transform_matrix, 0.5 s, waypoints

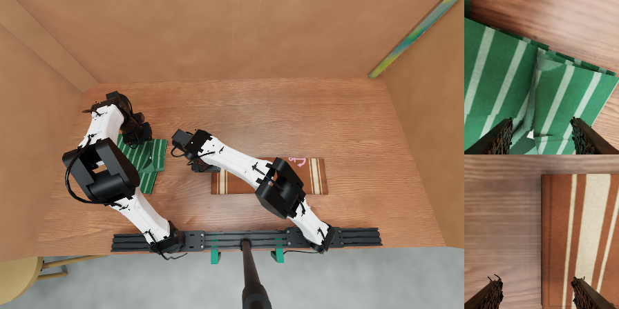R 267 130 65, 1 2 -100, -2 -100 -2, 41. L 391 399 71, 1 1 -100, 25 -97 -1, 42. Camera 67 35 782, 34 0 -94, -3 -100 -2
right matrix: 1.000 -0.024 0.008 0.267 -0.024 -1.000 0.020 0.130 0.007 -0.020 -1.000 0.065; gripper: 0.041
left matrix: 0.968 0.252 0.014 0.391 0.252 -0.968 0.011 0.399 0.016 -0.007 -1.000 0.071; gripper: 0.042

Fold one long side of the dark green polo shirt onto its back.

right matrix: 0.999 -0.031 -0.017 0.259 -0.031 -0.999 -0.018 0.121 -0.016 0.018 -1.000 0.013; gripper: 0.021
left matrix: 0.980 0.200 -0.021 0.375 0.200 -0.980 -0.004 0.398 -0.021 -0.001 -1.000 0.021; gripper: 0.043
